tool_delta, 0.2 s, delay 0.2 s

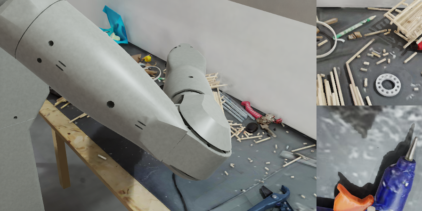R 68 627 964, 1 100 0, 71 0 71, 4. L -176 540 1242, 77 34 53, 57 -1 -82, 89. Camera 703, 0 49 87, 100 0 0

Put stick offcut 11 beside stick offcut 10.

R541460501500501496496 L502499499500500500499
